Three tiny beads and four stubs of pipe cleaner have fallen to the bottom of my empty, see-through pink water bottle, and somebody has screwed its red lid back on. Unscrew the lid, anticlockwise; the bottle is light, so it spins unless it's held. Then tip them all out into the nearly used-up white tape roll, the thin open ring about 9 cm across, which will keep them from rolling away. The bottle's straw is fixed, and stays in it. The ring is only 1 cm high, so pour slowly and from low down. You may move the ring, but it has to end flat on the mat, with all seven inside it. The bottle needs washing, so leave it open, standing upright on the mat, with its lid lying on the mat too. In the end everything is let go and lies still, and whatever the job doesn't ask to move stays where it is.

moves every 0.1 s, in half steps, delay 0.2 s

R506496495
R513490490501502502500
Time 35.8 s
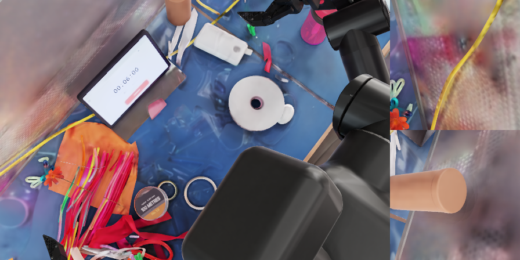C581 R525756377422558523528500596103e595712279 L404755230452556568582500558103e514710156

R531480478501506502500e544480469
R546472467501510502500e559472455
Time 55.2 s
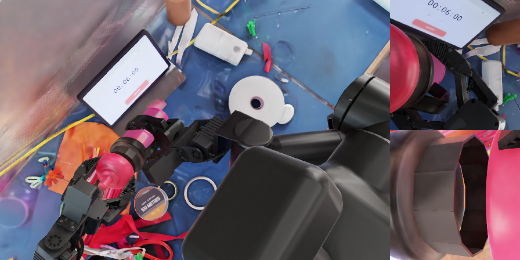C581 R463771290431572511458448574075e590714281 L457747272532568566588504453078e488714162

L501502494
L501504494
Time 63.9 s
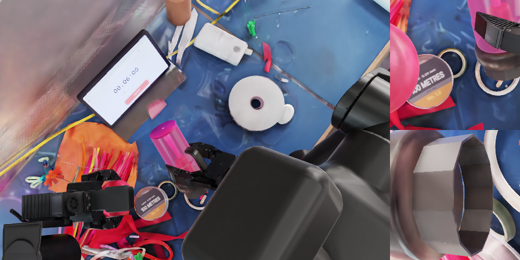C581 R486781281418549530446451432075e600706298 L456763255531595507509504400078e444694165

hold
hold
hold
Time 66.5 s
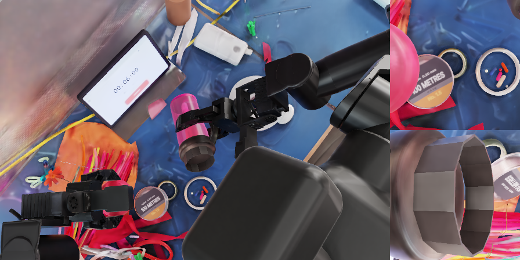C581 R494779297428567480430433526075e607683324 L455763255530595506509504400078e441691166

R506488534466512498490 L531522534500514510490
R505488536467512500490 L539528541500518513490
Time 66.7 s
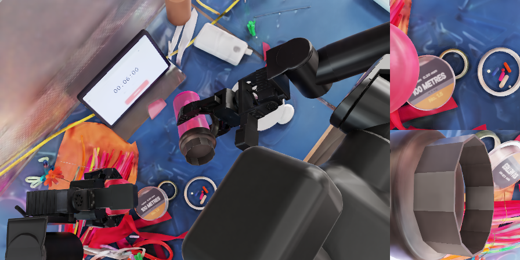C581 R495778299428564474431438538075e607682325 L457764257527596506506504400078e442693168

R506488534466512498490 L543530546500520513490e502518562
R506490534466514498490 L545530549500522513490e504516565
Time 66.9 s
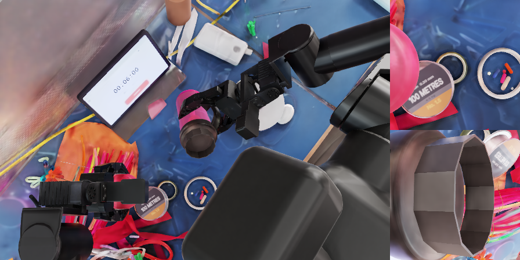C581 R496777302427561469433444548075e606682326 L460767261522597504499504400078e442695173

R503488533466514498490e495518491 L539530551501522517490
R506492531466512498490 L543530550499522516490
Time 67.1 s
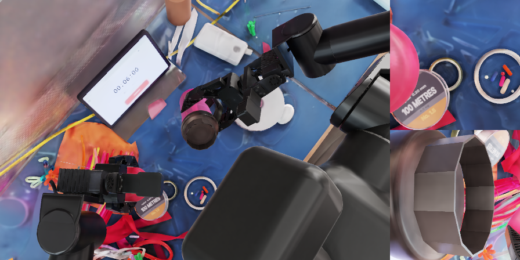C581 R497776304426557464435452559075e606682326 L464770266517598502492504400078e443697179

R506492531464514500490 L547532547501520514490
R508496530466512498490 L543534550501520514490
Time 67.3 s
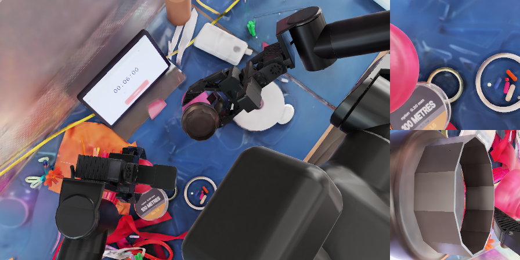C581 R498775307425553460437461567075e605684325 L468774270511599501484503401078e445699186

R503494530466512498490 L547538547500520513490
R499496521480508500490 L529522531500512507490
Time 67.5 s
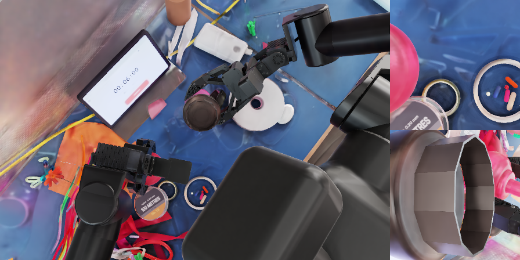C581 R499775309424548456439471574075e604687324 L472777275506600501477502403078e447701192

R499498518484508499490 L526526528500506503490
R500494520476510501490 L525542536499506506490e519502551
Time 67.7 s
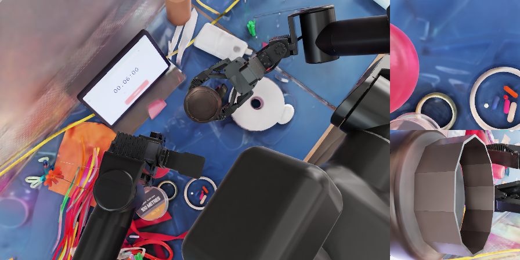C581 R500775311423545455441478578075e603689323 L477780279503600500472501404078e450702197

R502496519478508501490 L533540533499506506490e519502551
R501504517482508499490 L525542529
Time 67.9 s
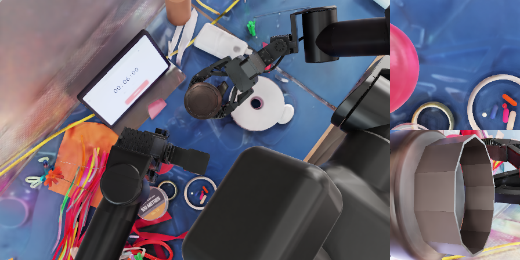C581 R500774313422541453444486582075e602690322 L479784282502600500471501404078e451703201

R499506518483506501490 L521550527
R499508516486506501490 L519548521
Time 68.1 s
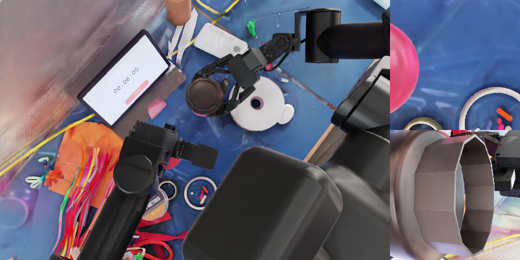C581 R501775314421539452446492584075e600693320 L481788285500600500470501405078e454703206

R495510514491506502490 L516542511
R495510509 L511538504
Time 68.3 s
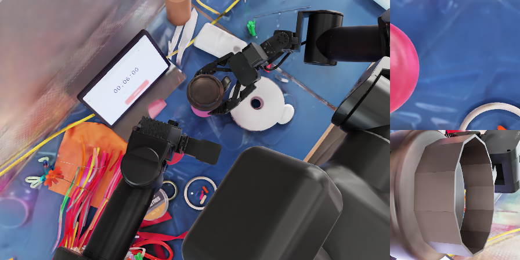C581 R501776315420536451447498585075e598695319 L483793288500600500470500405078e456704209

R495510509496502501490 L507534500
R495506509 L506528501
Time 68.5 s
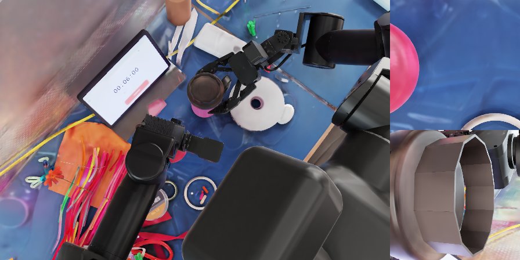C581 R501778315420535451448499585075e597697318 L484796289500600501470500405078e458705211

R493502508 L504518499
R495498506 L503514498
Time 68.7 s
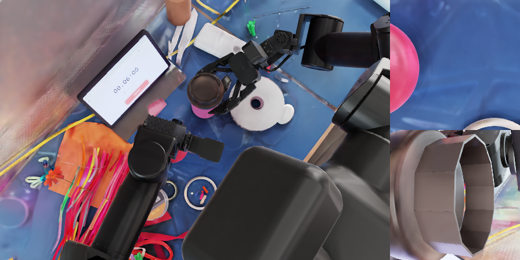C581 R502780315420535451448501585075e596698317 L484799289500600500470500405078e459705212

R495500506 L503516498
R495500506 L502518496
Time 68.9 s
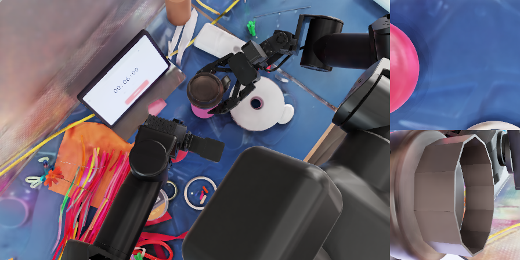C581 R501780316420535451448501585075e595699317 L484800289500600500470500405078e460705212

R494500505 L502516496
R496500505 L500514497
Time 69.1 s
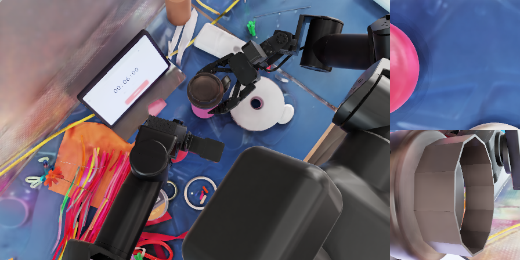C581 R501781316420535451448501585075e594699317 L484801289500600500470500405078e460705212

R494496505 L502512499
R495494506 L503512498
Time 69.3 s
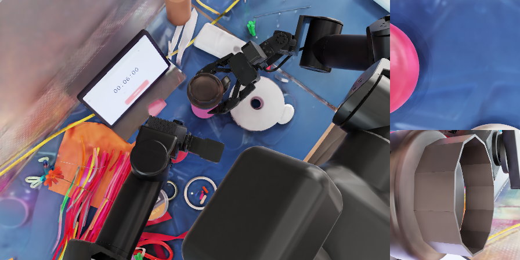C581 R501781316420535451448501585075e594700316 L484803289500600500470500405078e461705213

R495496506 L503508498
R496496505 L502506496
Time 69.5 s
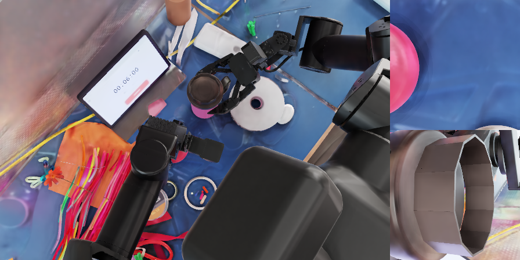C581 R501781316420535451448500585075e594700316 L484803289500600500470500405078e461705213

R496494505 L500504497
R496496505 L500504497
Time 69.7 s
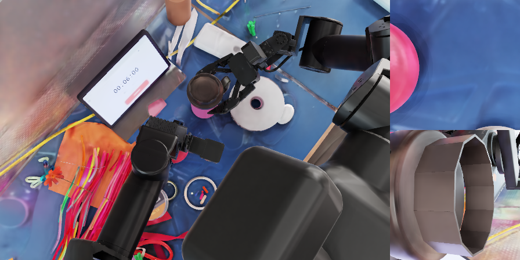C581 R501781316420535451448500585075e593700316 L484804289500600500470500405078e461705213

R498498504 L500504497
L500504497
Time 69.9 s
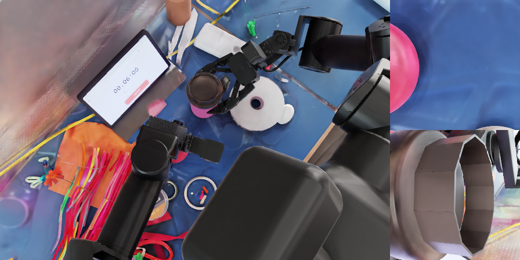C581 R501781316420534451448500585075e593700316 L484804289500600500470500405078e461705213

hold
hold
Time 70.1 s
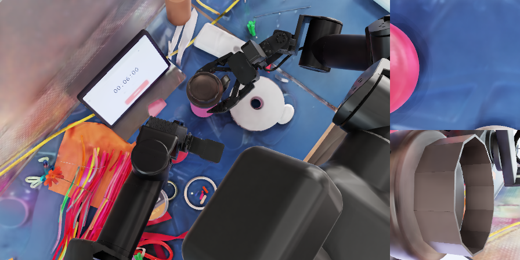C581 R501781316420534451448500586075e593700316 L484804289500600500470500405078e461705213

R500498500500500500529 L502502499500502500520
R500498500500500500529 L502500499500502500520
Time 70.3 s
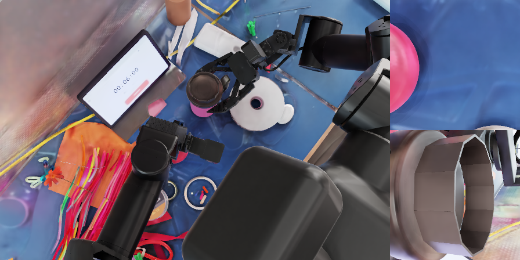C581 R501781316420534451448500585075e593700316 L484804289500600500470500405078e461705213

R503500500500502500524 L500498500500500500516
R504502502500502500510 L498496501500500500507
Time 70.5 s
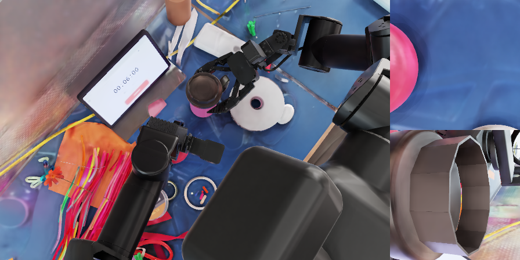C581 R501780316420534451448500585093e593700316 L485804289500600500469500405090e461705213

R510500503 L498484501
R512496506 L500472503
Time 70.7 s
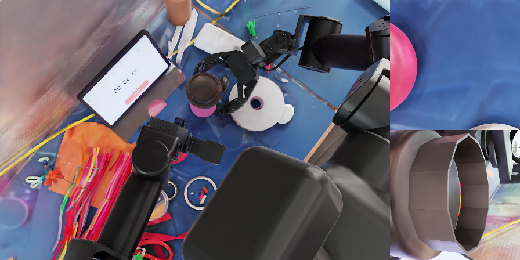C581 R501780316419534452449500586103e594700316 L485804289500600500469500405097e461705213

R531488517 L496450505
R544478524 L495432504
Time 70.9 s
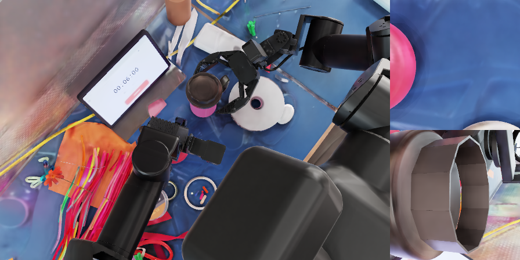C581 R502780317419534452449500586103e594699317 L485802288500600500469500405097e460705212

R537486519 L494448505
R545472523 L489436496
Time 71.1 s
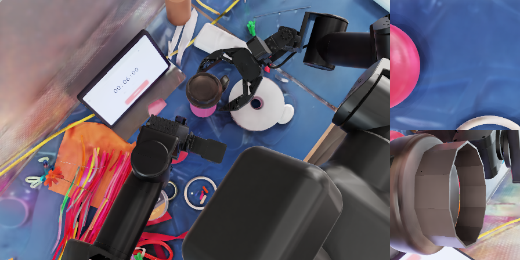C581 R506777320419534452449500586103e596698317 L485795288500600499469499405097e459705211

R563450532 L485412484
R562442535 L473402475
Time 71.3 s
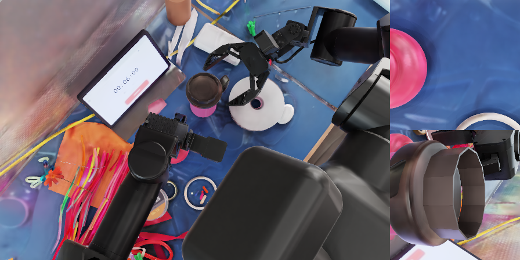C581 R509775322419533452449500586103e600694319 L485790287500600499469499405097e456704209

R549440521 L464410460
R529458508 L464436460
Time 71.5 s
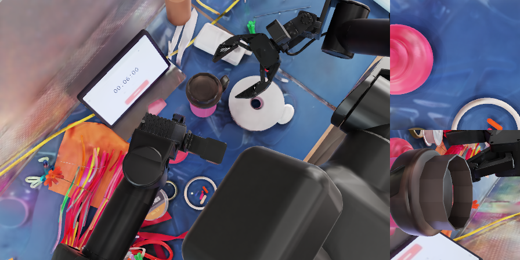C581 R516769326419534452449500586103e604689322 L484779285500600499468500405097e452702206

R516480501 L472460474e461474472
R505490496 L480474480e467474483
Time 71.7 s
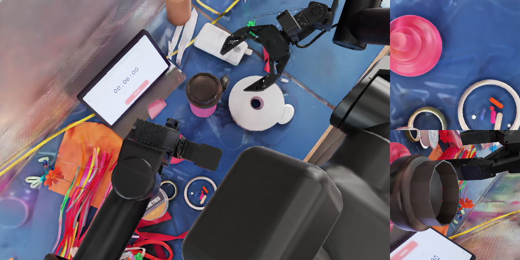C581 R519763328419534452449499586103e607684323 L480772281500600500468500405097e448700201

R503492500 L481478485
R503494500 L486484485
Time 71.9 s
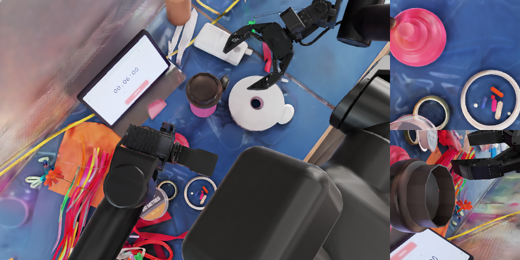C581 R519762328419534452449500586103e608682324 L479770279501600500469500405097e445698199

R503494500 L490488487
R503496500 L491492495e482482499
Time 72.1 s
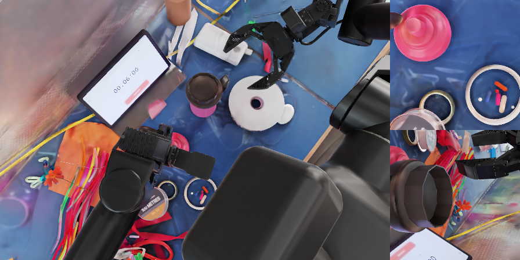C581 R520762328419534452449500586103e608681325 L478768277500600500469500405097e444697198

L492492496e478478501
L488488494
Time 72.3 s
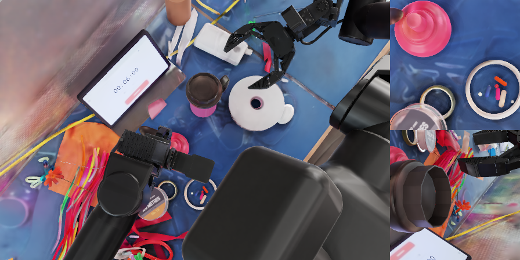C581 R520761328419534452449500586103e609681325 L478768276501600500469500405097e442696197

L490488493
L491490492
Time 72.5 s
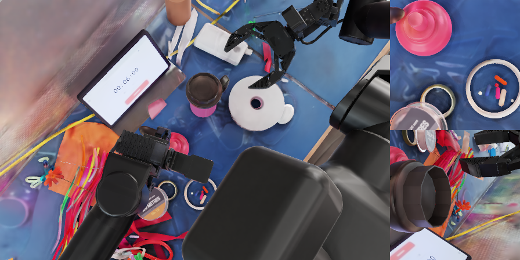C581 R520761328419534452449500586103e609681325 L477767276500600500469500405097e441695197

L492492493
L494494499e487484503
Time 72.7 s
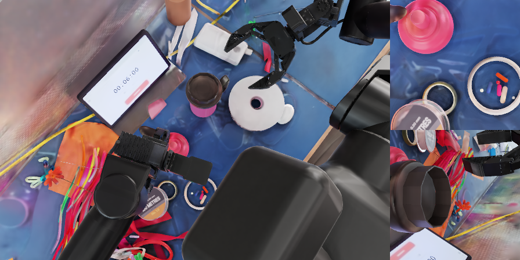C581 R520761328419534452449500586103e609681325 L476766275500600500469500405097e440694197

L496496501e486484505
L493496500
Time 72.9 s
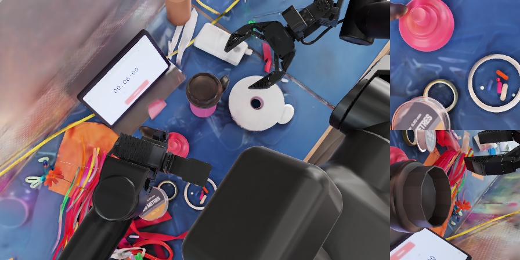C581 R520761328419534452449500586103e609681325 L476766274501600500469500405097e440693197

hold
hold
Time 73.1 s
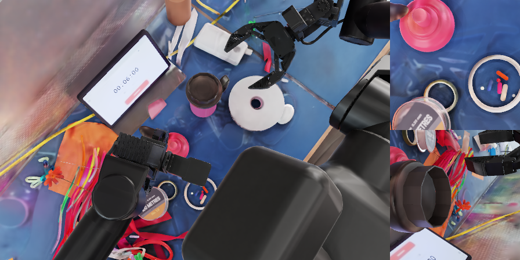C581 R520761328419534452449500586103e609681325 L475765274500600500469500405097e439692197

hold
hold
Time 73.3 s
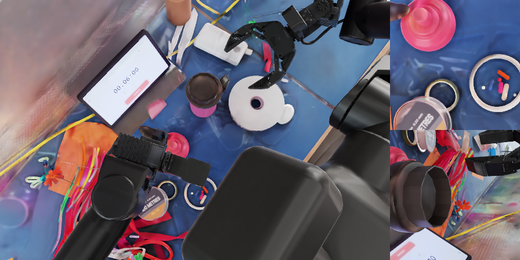C581 R520761328419534452449500586103e609681325 L475765274500600500469500405097e439692197

hold
hold
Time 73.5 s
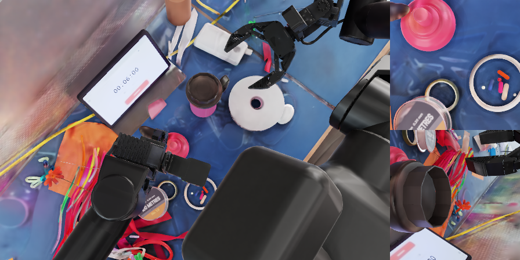C581 R520761328419534452449500586103e609681325 L475765274500600500469500405097e439692197

hold
hold
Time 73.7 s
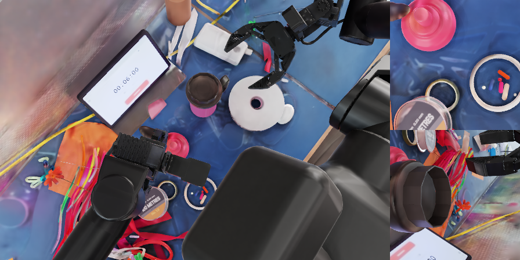C581 R520761328419534452449500586103e609681325 L475765274500600500469500405097e439692197

hold
hold
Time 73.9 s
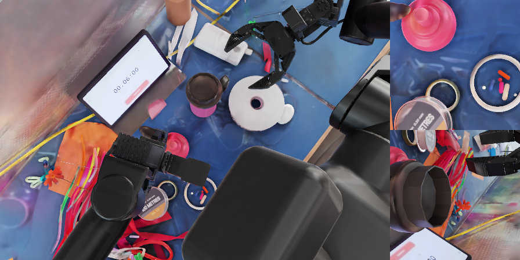C581 R520761328419534452449500586103e609681325 L475765274500600500469500405097e439692197

hold
hold
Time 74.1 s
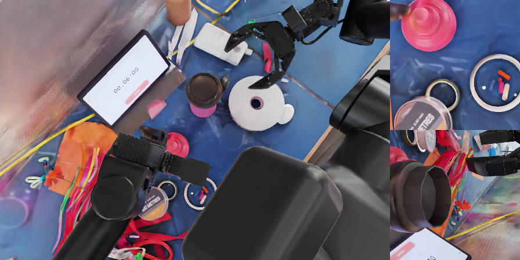C581 R520761328419534452449500586103e609681325 L475765274500600500469500405097e439692197

hold
hold
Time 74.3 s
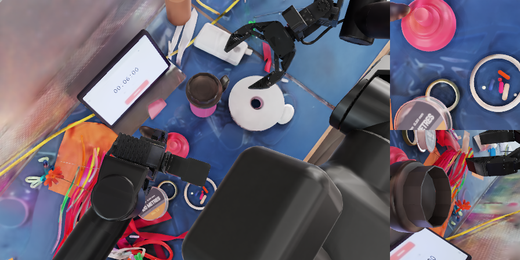C581 R520761328419534452449500586103e609681325 L475765274500600500469500405097e439692197

done
